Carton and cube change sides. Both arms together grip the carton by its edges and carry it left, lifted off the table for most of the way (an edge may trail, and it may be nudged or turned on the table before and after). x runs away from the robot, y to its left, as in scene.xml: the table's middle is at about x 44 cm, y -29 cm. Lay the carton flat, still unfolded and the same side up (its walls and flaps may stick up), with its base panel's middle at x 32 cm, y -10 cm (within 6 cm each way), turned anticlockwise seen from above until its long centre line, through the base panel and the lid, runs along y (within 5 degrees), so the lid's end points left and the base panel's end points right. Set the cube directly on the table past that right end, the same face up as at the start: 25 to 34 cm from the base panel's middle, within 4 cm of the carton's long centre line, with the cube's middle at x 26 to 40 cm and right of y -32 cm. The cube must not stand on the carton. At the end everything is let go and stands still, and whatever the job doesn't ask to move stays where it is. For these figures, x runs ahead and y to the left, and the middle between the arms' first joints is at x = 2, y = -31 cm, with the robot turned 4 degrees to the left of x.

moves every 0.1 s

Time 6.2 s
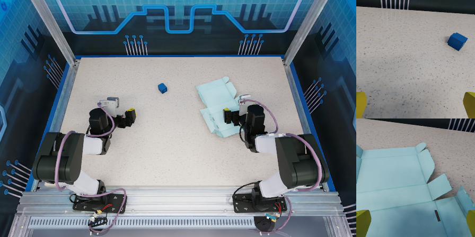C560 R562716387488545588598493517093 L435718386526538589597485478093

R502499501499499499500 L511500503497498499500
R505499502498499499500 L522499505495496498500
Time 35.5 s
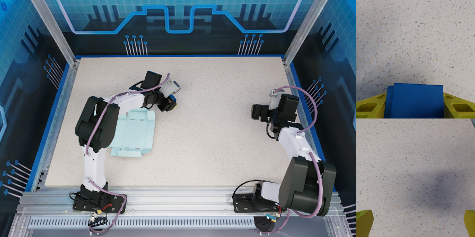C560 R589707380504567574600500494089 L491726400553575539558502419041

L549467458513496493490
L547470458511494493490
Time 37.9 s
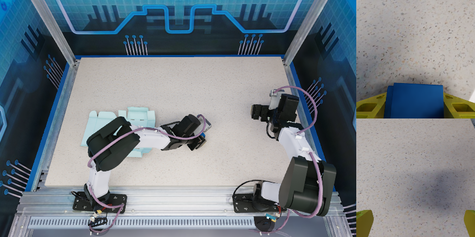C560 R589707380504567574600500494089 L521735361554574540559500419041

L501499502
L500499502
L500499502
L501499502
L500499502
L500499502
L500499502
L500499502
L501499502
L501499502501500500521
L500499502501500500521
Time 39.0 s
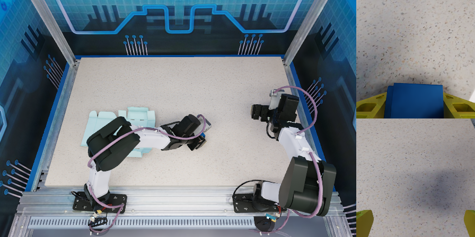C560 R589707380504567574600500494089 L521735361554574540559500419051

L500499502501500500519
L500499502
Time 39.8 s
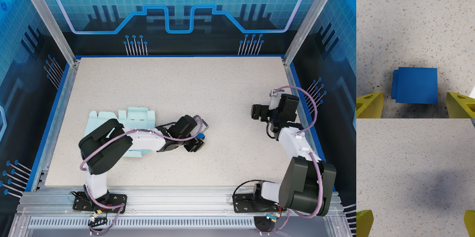C560 R589707380504567574600500494089 L516730358555573540559500419060

L461453475503500498507
L454464471502499500507
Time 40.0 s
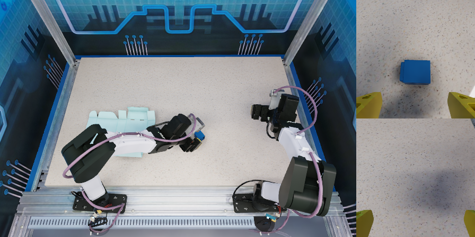C560 R589707380504567574600500494089 L512721354557571542559500419065

L456479472500499502507
L461488475499499503500
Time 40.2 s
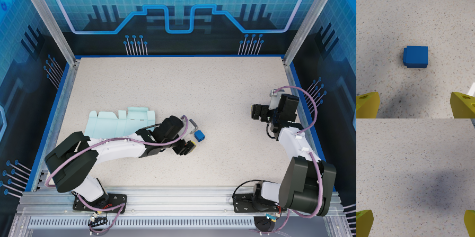C560 R589707380504567574600500494089 L506717350557571542559500419069

L479499487499500504500
L491507494498500504500
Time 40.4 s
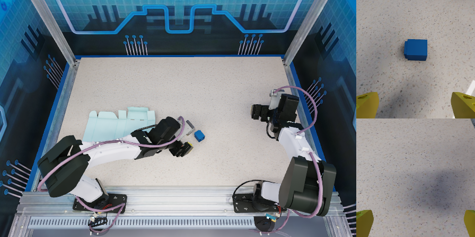C560 R589707380504567574600500494089 L503716349557571541559500419070

L496508498498500503500
L497506498
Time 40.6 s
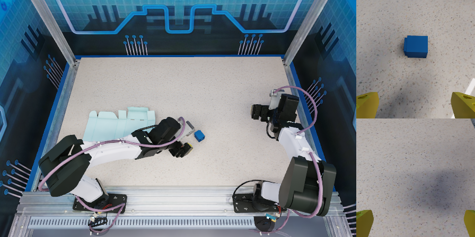C560 R589707380504567574600500494089 L503718348555573540559500419070

L497503498
L498500499
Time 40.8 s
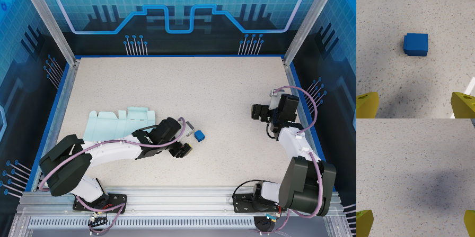C560 R589707380504567574600500494089 L503718348555573540559500419070

hold
hold
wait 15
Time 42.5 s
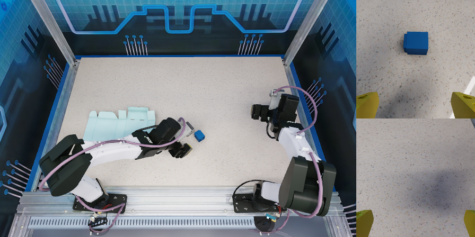C560 R589707380504567574600500494089 L502718348555574540559500419070

hold
hold
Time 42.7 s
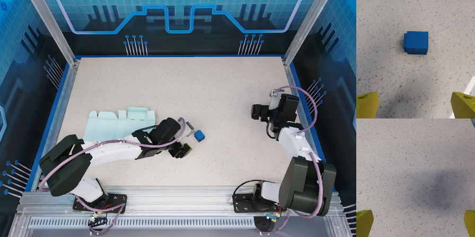C560 R589707380504567574600500494089 L502719348555574540559500419070

done
